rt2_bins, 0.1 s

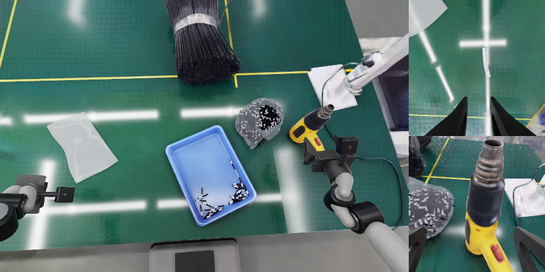R 523 -411 197, 93 -2 -37, 0 -100 5, 89. L 436 451 112, 9 31 -95, -99 10 -6, 23. Camera 340 -22 852, 32 -6 -95, -8 -100 3

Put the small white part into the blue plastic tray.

0 128 127 128 131 130 125 1 127 132 125 131 129 132 186
